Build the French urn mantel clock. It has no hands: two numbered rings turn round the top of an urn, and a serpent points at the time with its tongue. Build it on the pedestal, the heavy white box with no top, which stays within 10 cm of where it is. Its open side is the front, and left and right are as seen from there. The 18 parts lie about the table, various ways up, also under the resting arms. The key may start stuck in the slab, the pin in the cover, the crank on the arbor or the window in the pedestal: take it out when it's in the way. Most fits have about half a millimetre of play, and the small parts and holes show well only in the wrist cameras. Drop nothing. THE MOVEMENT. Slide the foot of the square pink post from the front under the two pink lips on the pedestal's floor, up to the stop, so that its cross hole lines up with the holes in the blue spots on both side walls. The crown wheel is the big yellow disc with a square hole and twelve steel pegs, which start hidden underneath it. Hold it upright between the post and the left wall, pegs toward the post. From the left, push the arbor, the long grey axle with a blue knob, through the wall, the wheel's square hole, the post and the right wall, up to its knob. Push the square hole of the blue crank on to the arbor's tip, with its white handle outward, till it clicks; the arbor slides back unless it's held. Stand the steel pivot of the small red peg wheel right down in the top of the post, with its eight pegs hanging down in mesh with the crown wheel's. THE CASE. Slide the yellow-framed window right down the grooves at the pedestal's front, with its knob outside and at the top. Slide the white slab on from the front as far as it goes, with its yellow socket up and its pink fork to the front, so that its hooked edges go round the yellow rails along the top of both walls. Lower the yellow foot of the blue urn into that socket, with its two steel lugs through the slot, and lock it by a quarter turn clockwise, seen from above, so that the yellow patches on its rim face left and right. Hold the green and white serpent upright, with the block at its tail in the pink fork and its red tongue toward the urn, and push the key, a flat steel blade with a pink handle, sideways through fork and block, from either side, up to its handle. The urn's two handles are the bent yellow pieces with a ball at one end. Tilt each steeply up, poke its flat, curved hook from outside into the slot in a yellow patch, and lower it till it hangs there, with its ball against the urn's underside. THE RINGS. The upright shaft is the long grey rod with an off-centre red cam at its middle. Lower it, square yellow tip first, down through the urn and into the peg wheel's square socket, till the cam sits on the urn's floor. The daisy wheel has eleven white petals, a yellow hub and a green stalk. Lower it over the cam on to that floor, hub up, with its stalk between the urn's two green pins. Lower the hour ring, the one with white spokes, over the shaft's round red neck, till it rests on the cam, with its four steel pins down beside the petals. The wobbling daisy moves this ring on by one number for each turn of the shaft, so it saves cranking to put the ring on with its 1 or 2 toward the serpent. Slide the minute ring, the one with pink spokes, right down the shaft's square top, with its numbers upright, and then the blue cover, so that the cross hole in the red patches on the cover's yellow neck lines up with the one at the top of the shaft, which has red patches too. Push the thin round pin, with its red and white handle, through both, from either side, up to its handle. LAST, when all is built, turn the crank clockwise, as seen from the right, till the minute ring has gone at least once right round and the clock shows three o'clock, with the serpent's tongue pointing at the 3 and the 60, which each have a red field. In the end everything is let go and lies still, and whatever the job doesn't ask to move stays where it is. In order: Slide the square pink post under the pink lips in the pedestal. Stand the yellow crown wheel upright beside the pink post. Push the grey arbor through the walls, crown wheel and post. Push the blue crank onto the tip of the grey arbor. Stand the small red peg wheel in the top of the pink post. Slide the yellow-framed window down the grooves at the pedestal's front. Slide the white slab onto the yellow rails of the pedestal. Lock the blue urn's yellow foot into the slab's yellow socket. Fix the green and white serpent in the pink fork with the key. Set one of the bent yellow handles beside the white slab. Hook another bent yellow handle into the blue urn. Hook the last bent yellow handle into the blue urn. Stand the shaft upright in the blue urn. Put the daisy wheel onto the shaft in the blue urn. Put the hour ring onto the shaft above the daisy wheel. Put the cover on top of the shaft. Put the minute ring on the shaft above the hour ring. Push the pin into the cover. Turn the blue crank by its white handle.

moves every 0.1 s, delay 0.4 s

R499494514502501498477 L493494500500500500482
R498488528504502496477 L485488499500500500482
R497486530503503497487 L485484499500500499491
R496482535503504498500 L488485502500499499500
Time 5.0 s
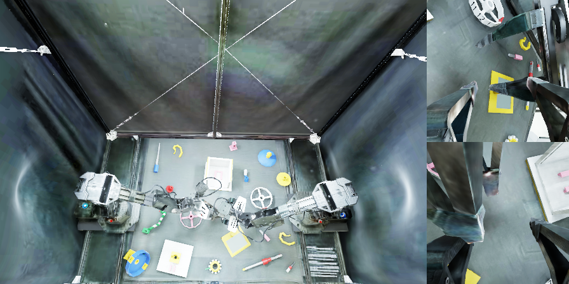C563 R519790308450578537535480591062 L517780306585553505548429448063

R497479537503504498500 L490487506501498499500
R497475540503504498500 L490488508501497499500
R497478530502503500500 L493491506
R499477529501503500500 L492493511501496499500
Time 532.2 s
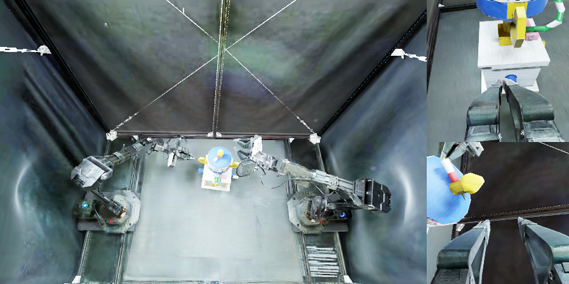C563 R526726363426535557496413549033 L485774367590541490488501401000

R517548519490503503500 L489539484500500506500
R518550515489503503500 L492527487499501504500
R518551512488503504500 L496514490
R518552510487503504500 L498506493
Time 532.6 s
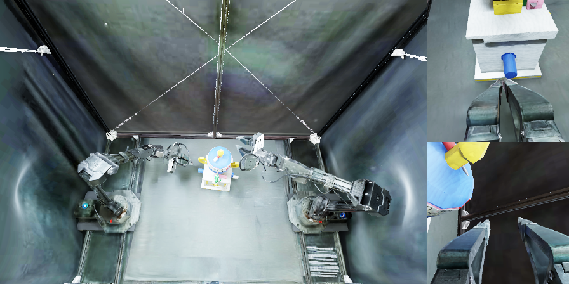C563 R530736371425534558504416554033 L482788365588546491489502401000

R513538507491502502500 L499504493
R513538503490502502500 L499503493
R514544499487501503500 L499503493
R517551499485501504500 L500502495
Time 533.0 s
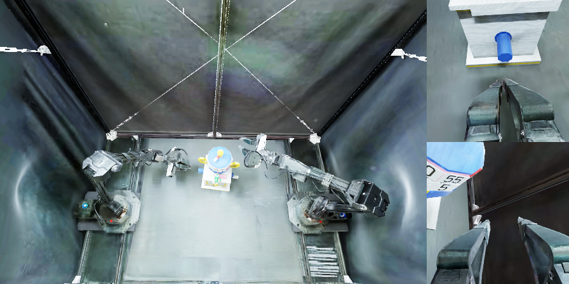C563 R536749376425535556510422562033 L480796363587549492490501401000

R517553495484501504500 L500501496
R516553491483500503500 L500501497
R513548489483500503500
R511548486483499503500
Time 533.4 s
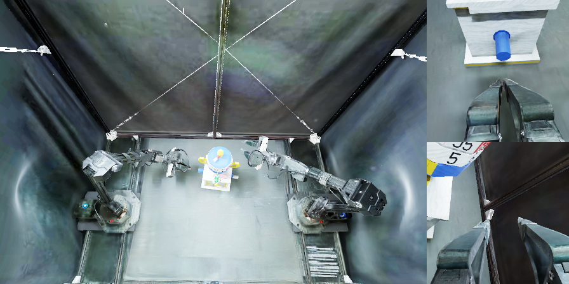C563 R539760377423537552515430570033 L480796362586550492490501401000

R510549482482499503500
R509544483483499502500
R507542480483499502500
R506543476482498501500
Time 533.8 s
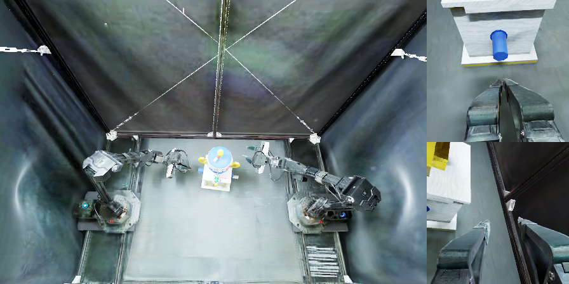C563 R543773374420540545518444581033 L480797361586550491489501401000

R505540476483498501500
R505538475483498501500
R506536475483499501500
R506533475484499500500
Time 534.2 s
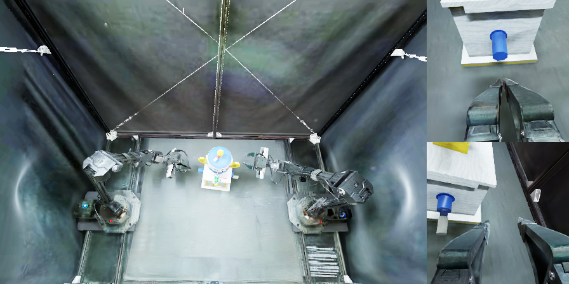C563 R544785369417544535517460590033 L480797361586550491489500401000

R507526482488500499500
R507522483489500499500
R508521482489500499500
R508520483490500499500
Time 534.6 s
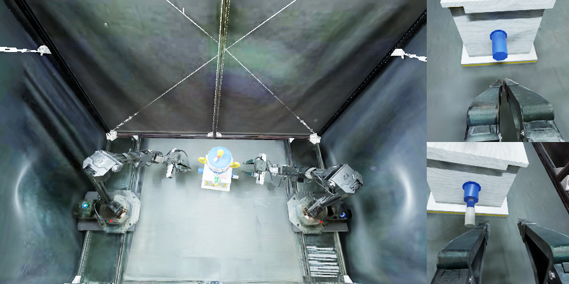C563 R544794361415546525515476596033 L480797361586550491489500401000

R507518485491500499500
R507517486492500499500
R508517486492500498500
R508516487492500498500
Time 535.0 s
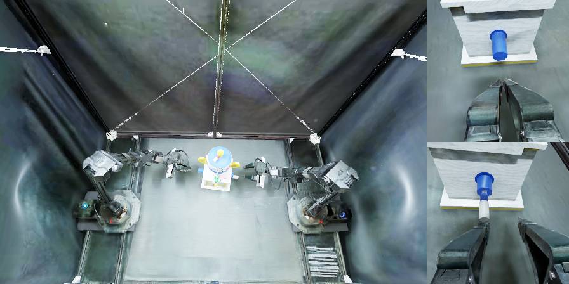C563 R544799357414548519514485598033 L480797361586550491489500401000

R508516487492500498500
R508514489493501499500
R508512491495501499500
R508510493496501498500
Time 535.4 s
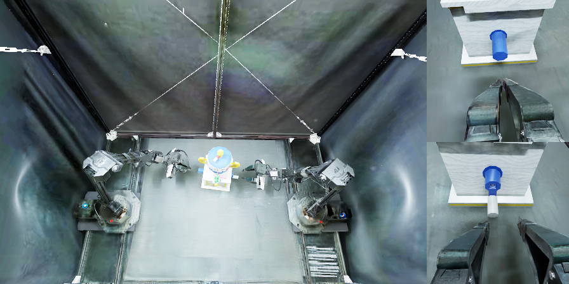C563 R544801355414548516513491599033 L480797361586550491489500401000

R508509494496501498500
R508510494497501497500
R508509494497501497500
R506507496497501498500
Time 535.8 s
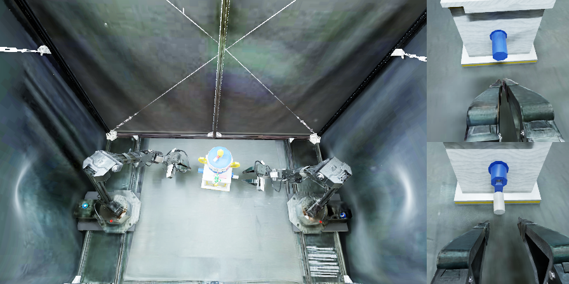C563 R544803353413548513512495599033 L480797361586550491489500401000

R504505498
R502503499
hold
hold
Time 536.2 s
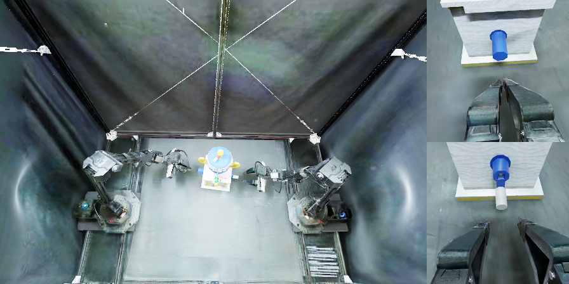C563 R545804352414549513513496599033 L480797361586550491489500401000

hold
hold
R491500501 L508500499
R484500501 L515500498
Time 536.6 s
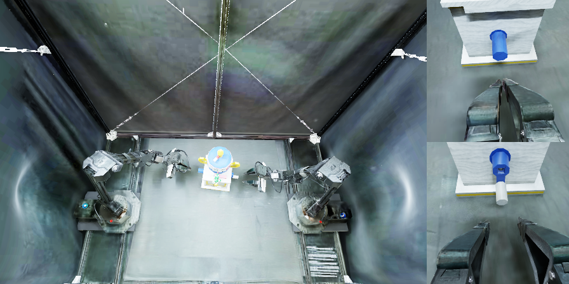C563 R546805352414550512513498599033 L480797361586550491489500401000

R484499502 L515499499
R483499502 L514498502
R484498504 L512498504
R485498503 L511499503
R487498502 L509499503
R488498502 L507498504
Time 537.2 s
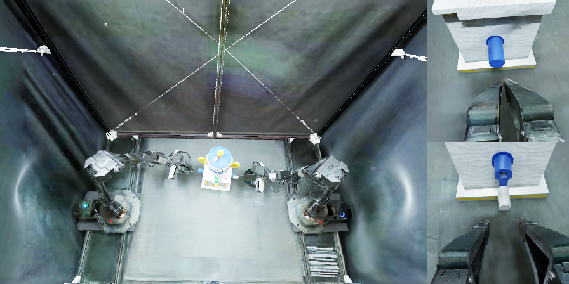C563 R543806351415551512514499599033 L484797359586550490488501401000

R488498503 L506498504
R489498503 L505498504
R489497502 L506498504
R489497502 L507498504
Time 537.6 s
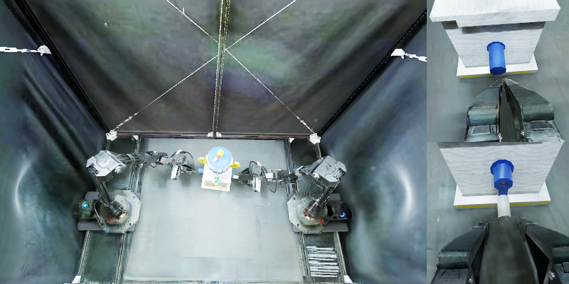C563 R540806352415551512514499599033 L486797359586550490488501401000

R491497501 L506499504
R493497502 L505498503
R495497502501500501490 L503498504
R495497501501500501490 L502498504
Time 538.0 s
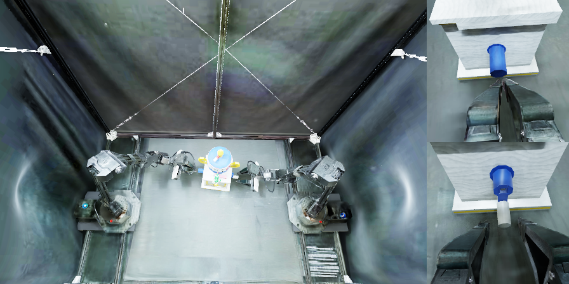C563 R538806352415551512514499599033 L487797359586550490488501401000

R496497501501500501494 L503497504
R495497501 L502498504
R496497501 L502498503
R498498501 L501500502
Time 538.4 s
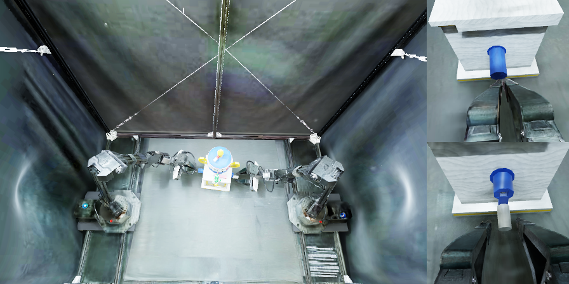C563 R537806352415551512514499599029 L488797359586550490488501401000

R499499500501500500482
R500499501501500500482
R499500500500499500491
R500499500500500500492
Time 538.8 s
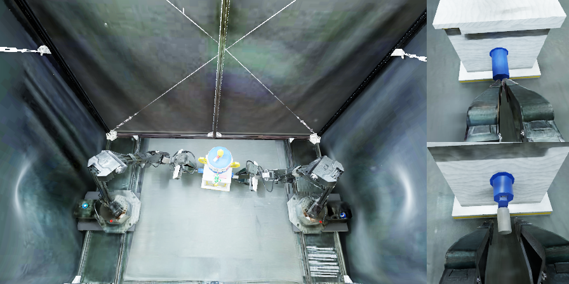C563 R536805353414550513514499599024 L489796360586550490488501401000

R500500501500500500492
hold
hold
hold
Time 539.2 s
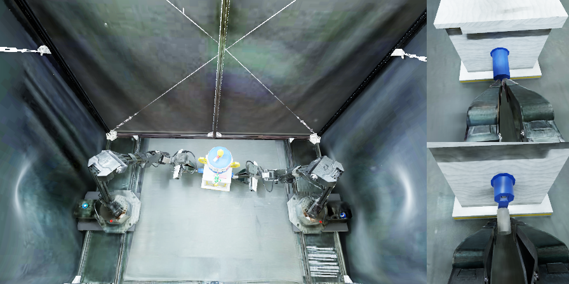C563 R536805353414550513513498599014 L489797360586550490489501401000

hold
R499500499
R498499497
R498499496
R497499495
R496498493
R496498491
R496497490
R496497489
R496496488
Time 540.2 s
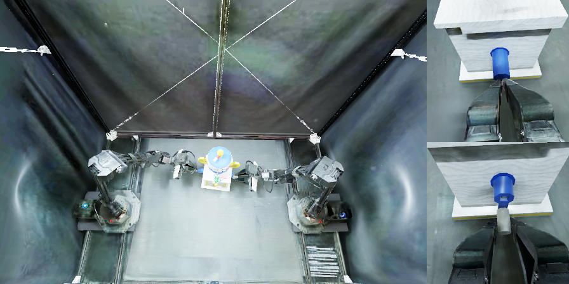C563 R535806353415550513514499599014 L489797360586550490489501401000

R497495487
R497494488501497500490
R498493489501497501490
R498493491501497501490
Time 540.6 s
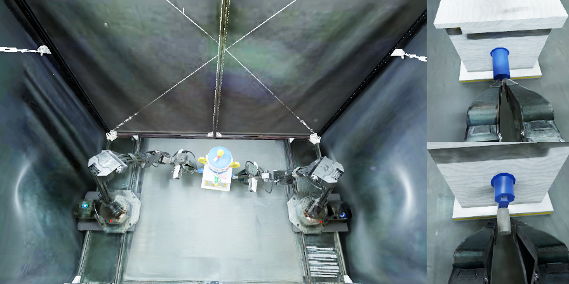C563 R535806352415551515516499599014 L489797360586550490489501401000

R498495493
R498495494
R499496495
R499496495
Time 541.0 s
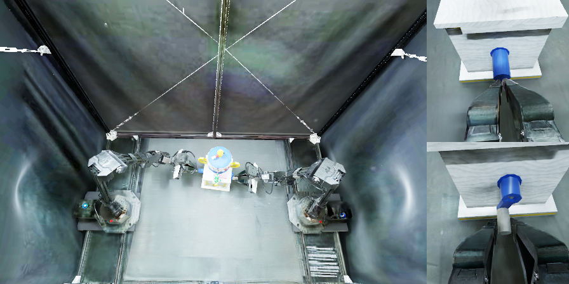C563 R535805350415551514515498599014 L489797360586550490489501401000

R499496495
R498496496
R499498498
R499499499
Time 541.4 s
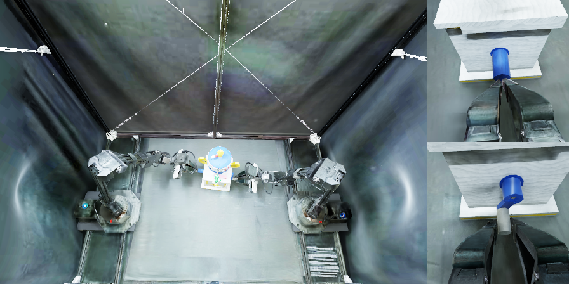C563 R535805350415551513514498599014 L489797360586550490489501401000

R499498499
R499498499
R499498499
hold
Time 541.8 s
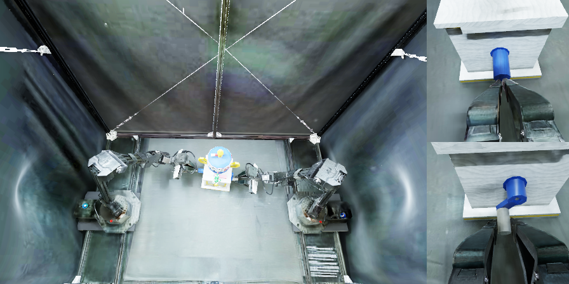C563 R535804349415551513514498599014 L489797360586550490489501401000

hold
hold
R499499499
R498498497
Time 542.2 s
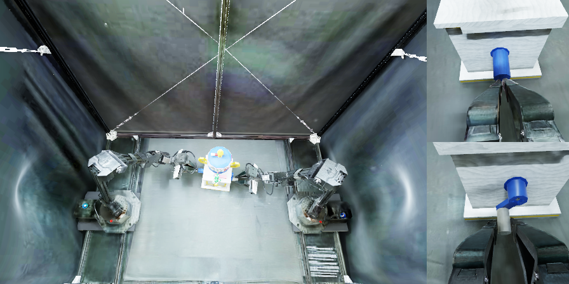C563 R535804349415551513514498599014 L489797360586550490489501401000

R497496496
R497497495
R497495495
R498493494
R498491496
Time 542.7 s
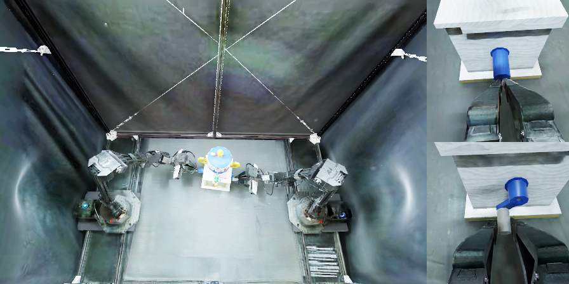C563 R535804348415550513514498599014 L489797360586550490489501401000

R498491497
R499491499
R499491501
R499491504
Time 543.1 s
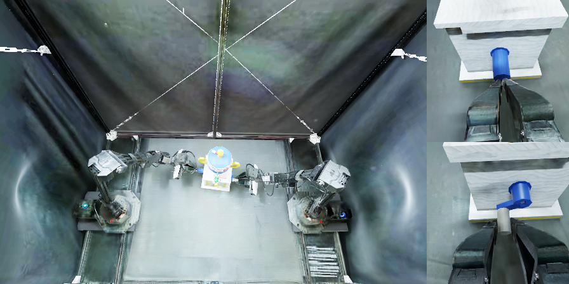C563 R535802347415550513514498599014 L489797360586550490489501401000

R500492505
R500493507
R500493509
R500494509
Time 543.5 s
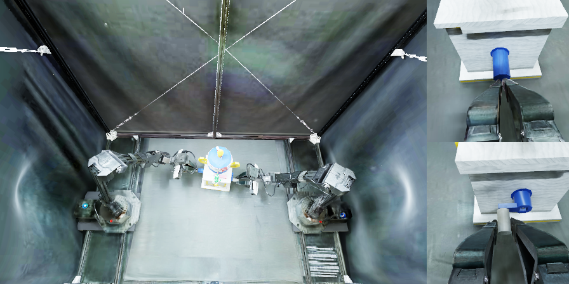C563 R535798346414550512513499599014 L489797360586550490489501401000

R501495510
R501495511
R500495512
R501496512
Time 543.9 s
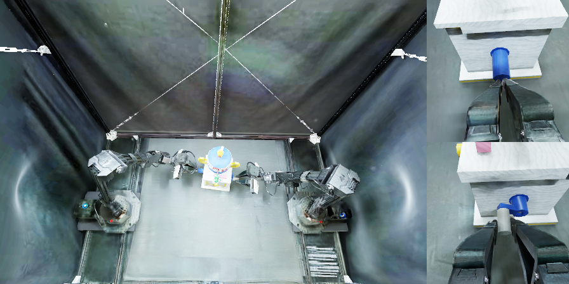C563 R535796347414550512513499599014 L489797360586550490489501401000

R501495514
R500494515
R501496515
R501497515
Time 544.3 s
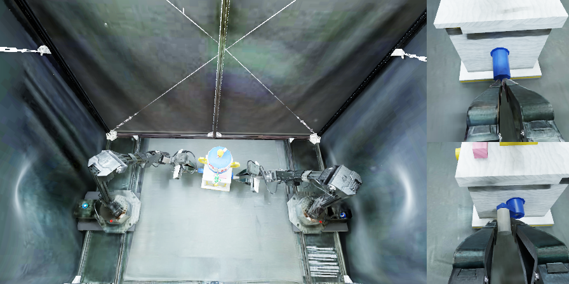C563 R535794348414550511512499599014 L489797360586550490489501401000

R501496516
R501497517501503500490
R501497518501503500490
R501498519500504500490
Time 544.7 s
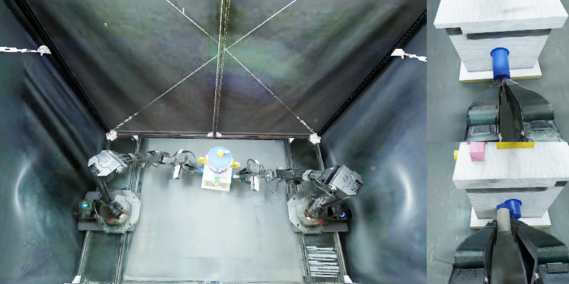C563 R535793349414551510511499599014 L489797360586550490489501401000

R501499520500504500490
R501499521500504501490
R501500521500504501490
R501502519500504500490
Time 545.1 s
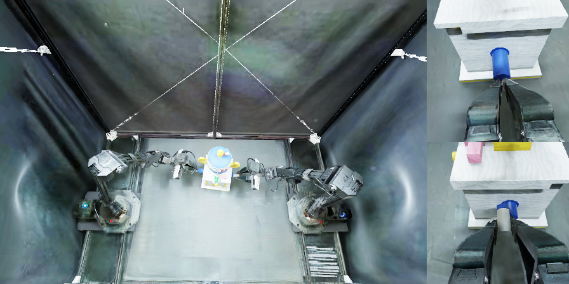C563 R535792350414551509510498600014 L489797360586550490489501401000

R501504518500504500490
R501505517500504500490
R500507515500503500490
R501507513499503499490
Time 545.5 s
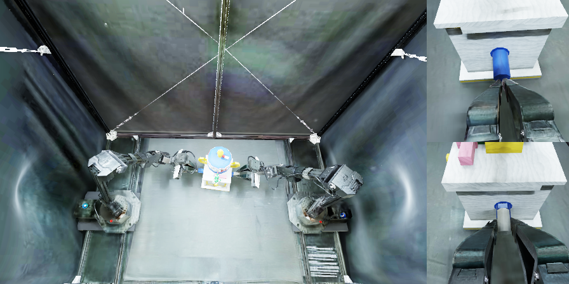C563 R536792353414550510510498599014 L489797360586550490489501401000

R500506511499503499490
R500505510500503499490
R500505509500503499490
R500505509499503499490
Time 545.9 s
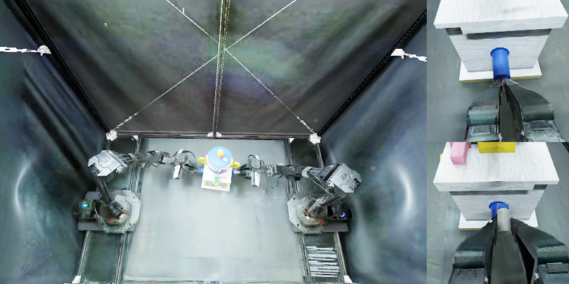C563 R536792355414549511511498599014 L489797360586550490489501401000

R500505508499503499490
R500506508499503498490
R501505508499502498490
R501505508499503499490
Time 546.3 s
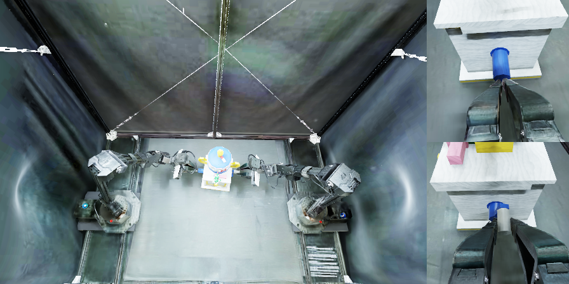C563 R536792355414549511511497599014 L489797360586550490489501401000

R500505507
R500505508
R500504506
R500504506
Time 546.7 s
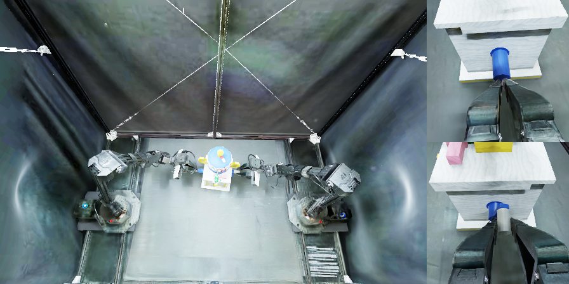C563 R536792355414549511511498599014 L489797360586550490489501401000

R500503506
R500504506
R500504506
R500503506
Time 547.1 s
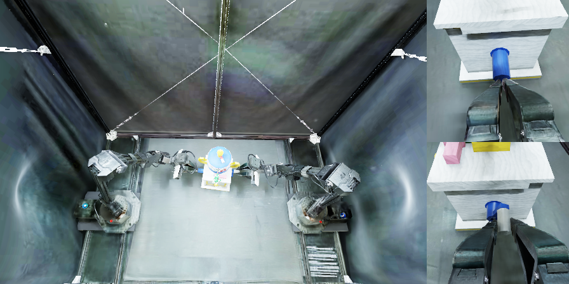C563 R536793356414549512512498599014 L489797360586550490489501401000

R500504506
R500504506
R500504506
R500503505
R500504506
R500504505
R500503506
R501504505
R500503506
R501504507
R501505509
R501506509
R500505509
R501508508
R500508508
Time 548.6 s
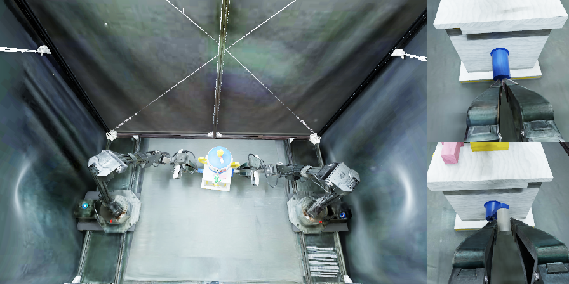C563 R536793356414549512513498599014 L489797360586550490489501401000

R500510506
R500510504
R499510503
R499510500
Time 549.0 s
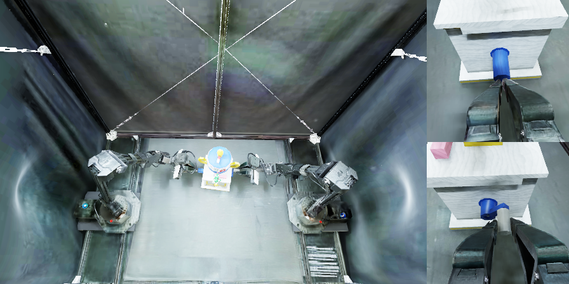C563 R536795358414550512513498599014 L489797360586550490489501401000

R498511498
R498511496
R497510495
R497510492
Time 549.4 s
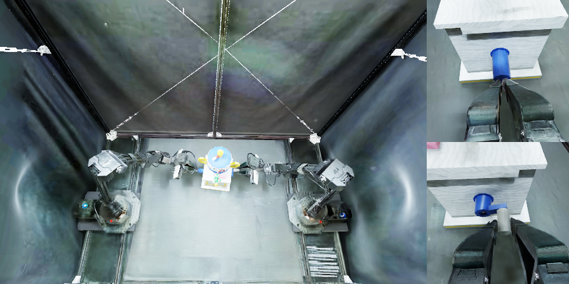C563 R536797359414550513514498599014 L489797360586550490489501401000

R497510491
R497510490
R497510488
R497509487
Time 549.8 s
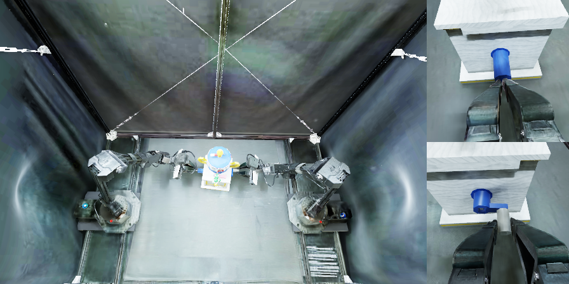C563 R536800360414549514514497599014 L489797360586550491489501401000

R497509487
R497509486499497499490
R498509486499497499490
R500509486499497499490
